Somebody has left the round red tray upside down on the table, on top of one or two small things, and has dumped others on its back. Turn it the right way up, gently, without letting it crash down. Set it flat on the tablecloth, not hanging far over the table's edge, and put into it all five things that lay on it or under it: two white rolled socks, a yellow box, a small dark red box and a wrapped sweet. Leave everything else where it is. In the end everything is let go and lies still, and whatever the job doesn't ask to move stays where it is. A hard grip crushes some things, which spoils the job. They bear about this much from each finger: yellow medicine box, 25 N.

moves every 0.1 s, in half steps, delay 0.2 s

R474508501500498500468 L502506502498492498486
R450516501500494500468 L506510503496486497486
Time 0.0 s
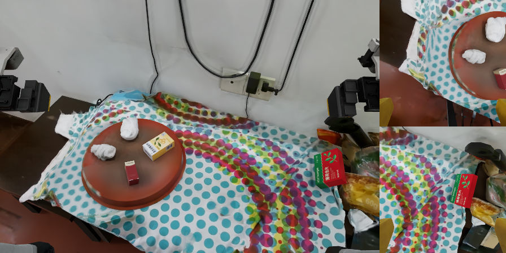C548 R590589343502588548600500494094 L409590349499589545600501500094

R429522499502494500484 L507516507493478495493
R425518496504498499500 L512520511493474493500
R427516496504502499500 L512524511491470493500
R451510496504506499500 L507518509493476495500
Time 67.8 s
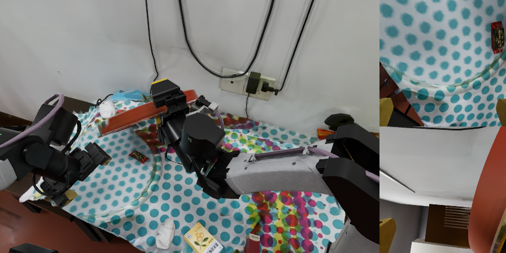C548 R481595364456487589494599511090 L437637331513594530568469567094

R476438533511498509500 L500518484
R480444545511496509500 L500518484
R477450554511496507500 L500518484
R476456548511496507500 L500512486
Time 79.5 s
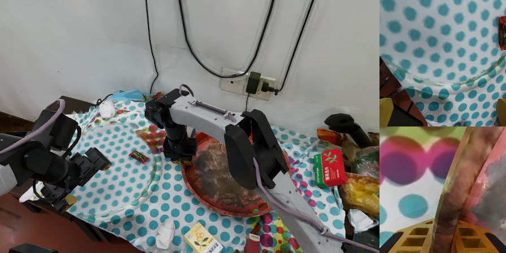C548 R499666361516599498597484482008 L437639329514595528569470566094

R507500493496504497540 L503500506498498500470
R505488493503504504540 L506500513496498503486
R501476496509502509516 L511498521494496503500
R501448492510502515508 L519492538494494503500
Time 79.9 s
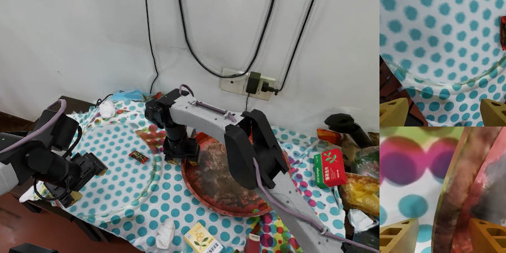C548 R499665361516599499597484481049 L437640329514595526569471567065

R505418489512502515500 L527486553494492503500
R501410492512502515500 L525486549499492504500
R509408475510502515500 L523488549499492504500
R526422452504502512500 L523488551499492504500
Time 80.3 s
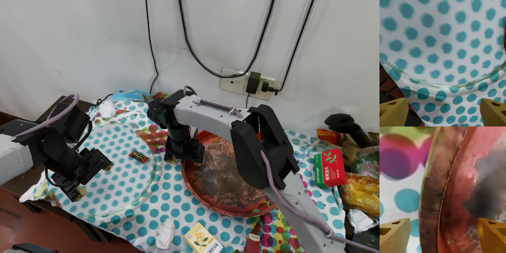C548 R500662361512599503597489480061 L439642333512597519567478571065

R536434437499502506500 L524488555499492504500
R535446429497502508500 L525490551499494504500
R534454423499502510500 L525490551499494504500
R536462419497502508500 L525490549497494506500
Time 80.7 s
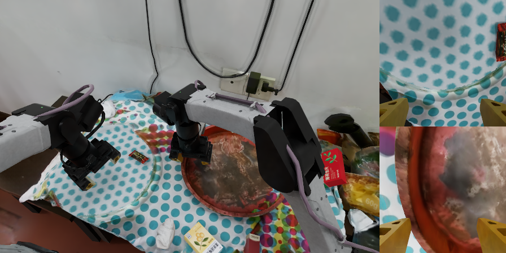C548 R505654355510599506597492478061 L442642339510598515565482574065

R537466418497504508500 L525492549497494506500
R537470418497504508500 L527494551497492506500
R539472418497504508500 L527494549497492504500
R537474418497504508500 L527496549497492504500
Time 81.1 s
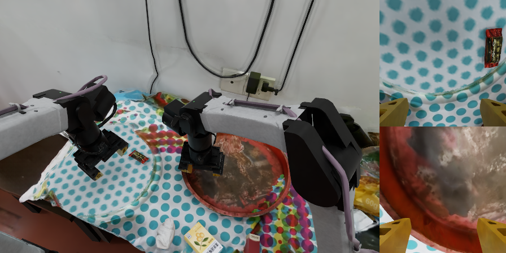C548 R512651343509600505597493478061 L446642346507599511563487576065

R537476418497504508500 L527498549497494504500
R538478420495504509500 L527500549497494506500
R540482420495504509500 L527502549497494506500
R540484420497504508500 L527502549497494506500
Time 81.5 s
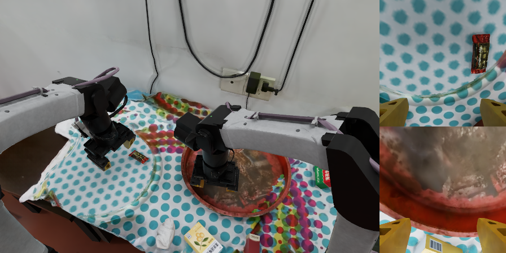C548 R519649330508600504597493476061 L450643353505600506561492579065

R539486418497504508500 L527504549497494506500
R539488418495504509500 L526510547497494506500
R541492418495504509500 L526514545495494507500
R540494420495504507500 L524518541495494505500
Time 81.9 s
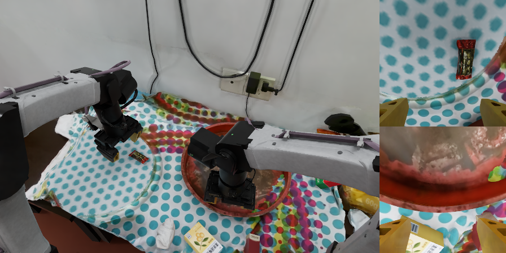C548 R527648318506600503597495476061 L453644360503600502558496581065

R538496424495504507500 L521522534497496504500
R533498433495506505500 L517524524499496504500
R530500439493506505500 L515522518
R522500457494504503500 L512514517
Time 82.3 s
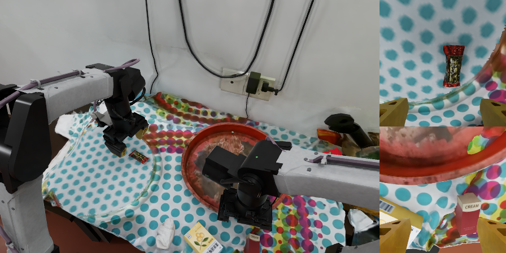C548 R533648307504600503597497475061 L456648365501600498556501583065

R521504461492504503500 L512512513
R520506465494502503500 L512512515
R517506463494502503500 L512514515
R516504468494502503500 L510516511
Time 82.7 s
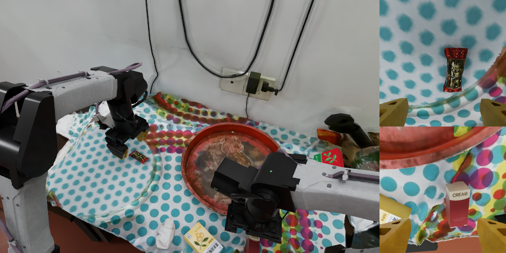C548 R537649302503600503596498473061 L456650365500600495555504583065

R511506474494502503500 L507516507
R509510479494502501500 L507518505
R506512481494502503500 L506520503
R504510483 L506522499
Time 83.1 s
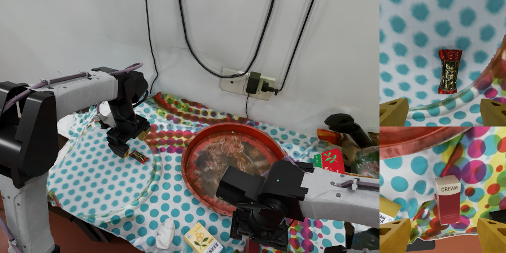C548 R539650298503600502596498473061 L456651366501600497555502583065

R504510485 L504522497
R502504488 L503520496
R502500488 L504518497
R502498488 L504516497
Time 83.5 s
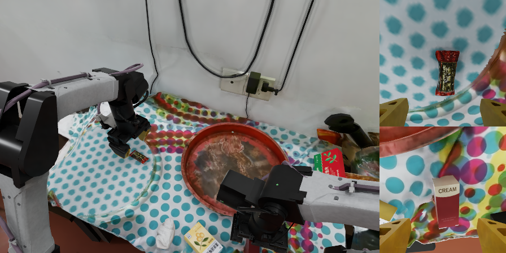C548 R539652298503600501596498472061 L457652367501600498555501583065

R502498488 L504516497
R502498488 L504516497
R502498488 L502514498
R501498490 L500508498
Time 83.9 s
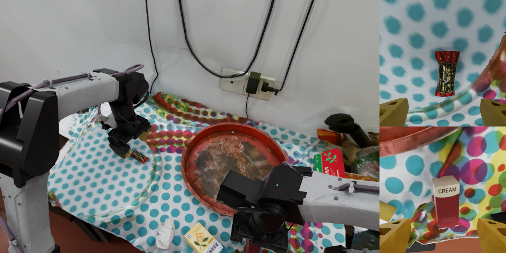C548 R539653298503600501596498472061 L457653367501600498555501583065

R501500492
R503500494
R503500496
hold
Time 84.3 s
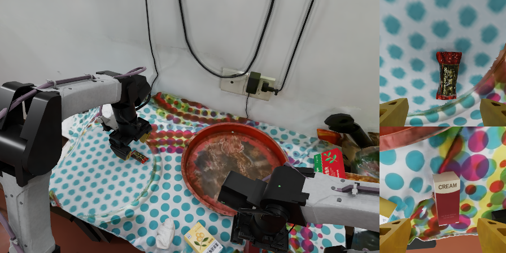C548 R539652297501600500596499472061 L457654366499600497555503583065

hold
hold
R504506497500494498500 L506512499498504500500
R505512495500488498500 L510526501498506500500
R505526495500486500500 L510538499498508500500
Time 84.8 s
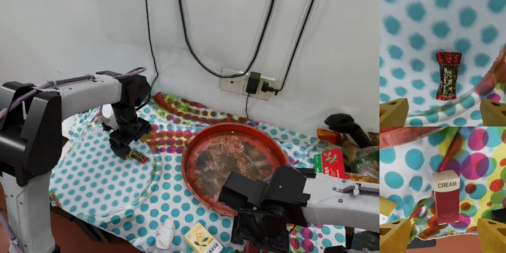C548 R539652296501600500596499472061 L457654366499600497555503583065

R504534497500484500500 L505540495498508500500
R500534500502486502500 L501534496498508500500
R498522500500488500500 L502520498498506500500
R500520500500492498500 L502516498
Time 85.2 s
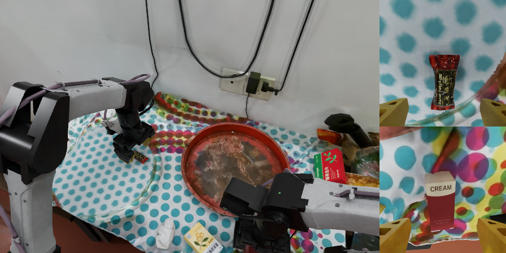C548 R540656295501600499597499476061 L459660367499600497557502582065

R498520502500494498500 L502514498
R498524502 L500516498
R498520502 L500516498
R498518502 L500516498
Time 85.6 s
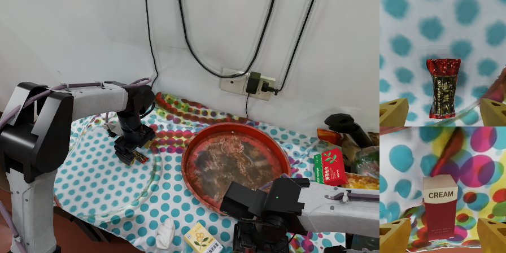C548 R541660295501600499598498478061 L459662367499600497558503582065

R500518502 L500516498
R498514502 L500510498
R500512502 L500508498
R498510502 L500506500
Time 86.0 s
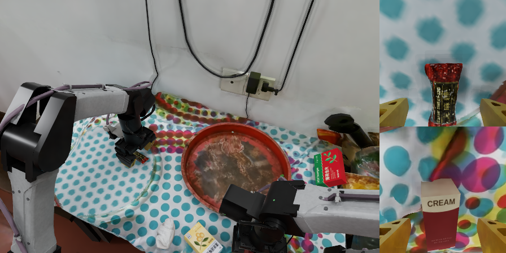C548 R541662295502600499598498478061 L459665366499600497558503582065

R498510502 L500506498
R498508502 L500506498
R496506503 L500504498
R496504503
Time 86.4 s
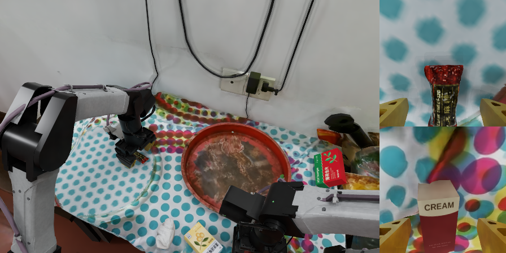C548 R541663295502600499598498478061 L459665366499600497558503582065

R496504503
R498502502
hold
hold
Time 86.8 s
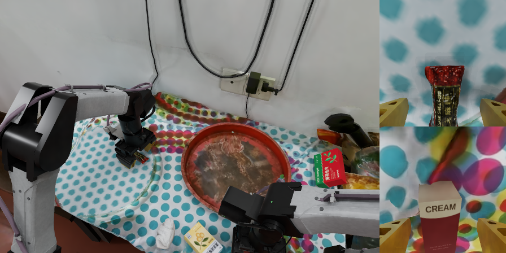C548 R541664295502600499598498479061 L459666366499600497558503581065

hold
R498500502502500500460 L500502500500500500460
R500500502502500500460 L500504500500500500460
R500500502502500500465 L500504500500500500463
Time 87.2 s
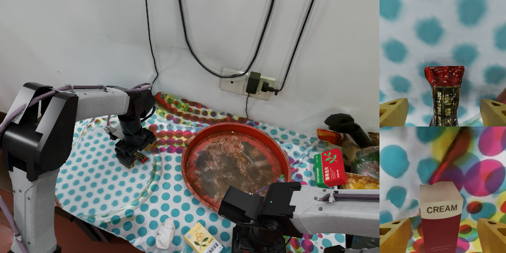C548 R540664295502600499598498480051 L459666366499600497559503581054

R500500502500500500482 L500504498500500500481
R502500502500500500484 L500504498500500500485
R502500502500500500484 L500504498498500500485
R502500502500500500484 L500504498498500500485
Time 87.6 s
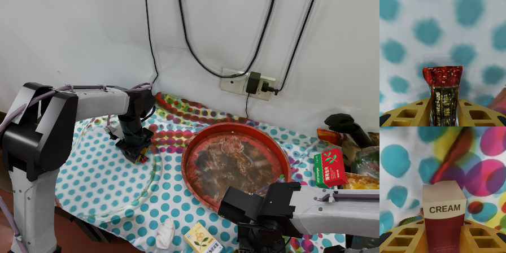C548 R540664295502600499598498480023 L459666367499600497559503581022

L500504498
L500504498
L500504498
L500504498
L500504498
L500504498
L500504498
hold
R500476502
R500452502
R497416521 L500480498
R482388547508498511490 L500456498
R486406575508496513490 L506428501
R494436588508492511490 L518402516508500497490
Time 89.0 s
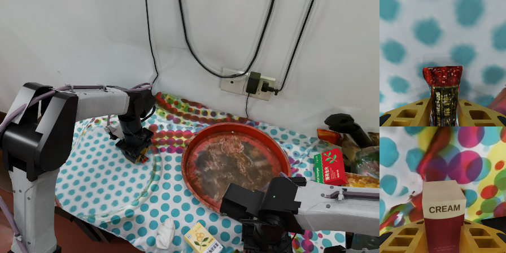C548 R543657294507600496598493481022 L458666366498600496559505581022

R504458588505488505490 L526388527515500494490
R510470587503486504490 L547392522517498492490
R512476591503486504490 L564398514517496492490
R512478591504486503490 L576402508517494492490
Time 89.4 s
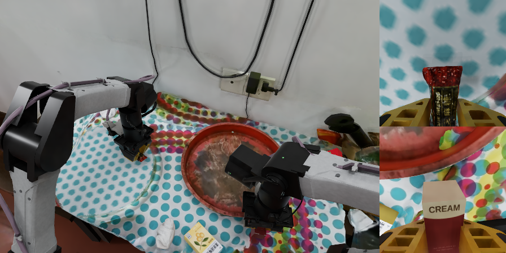C548 R543648307502600498598497481022 L459658364496599490560511579022

R512480593504484501490 L583420505517492492490
R513482595504486503490 L585436501515490492490
R513484597504486503490 L584452497511488494490
R513486597504488503490 L586464493507488495490
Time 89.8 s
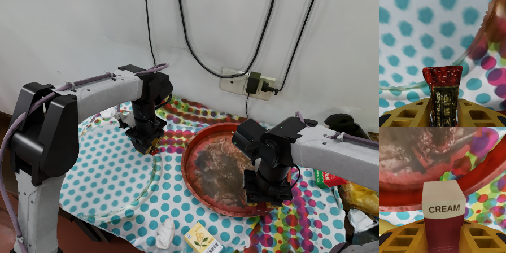C548 R546647320503600497599497484022 L471649363497600494562507578022

R512488601506488503490 L586472495507486495490
R513488599506490503490 L584470495507486495490
R515492599506490503490 L584474495507488495490
R518494601506490503490 L586478493507488495490
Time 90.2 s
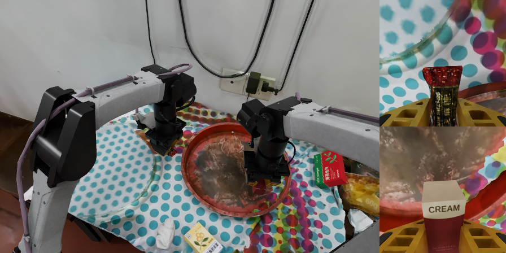C548 R548647334502600496599497489022 L485648360497600495561506579022

R517496599506490503490 L584480493507488493490
R517500599506490501490 L580492493507488493490
R517506599506492501490 L578500494507488493490
R519510594504492501490 L572506492505488495490
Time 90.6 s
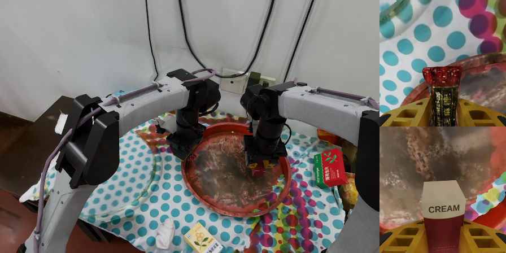C548 R550648348502600497600498493022 L498649357496600495560506580022

R519522580504494501490 L556518495505490495490
R515528565504494501490 L538522501505490493490
R513528553504494501490 L525518505505490493490
R509514539504496503490 L511506505503492496490
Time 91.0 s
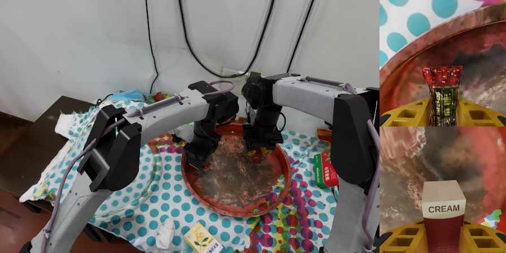C548 R552653361502600497600498497022 L509656355496600495559506581022

R508510531506500503490 L506510499502492498490
R507510525506502503490 L506510501502494498490
R507516521 L504510499
R510520511 L504508499
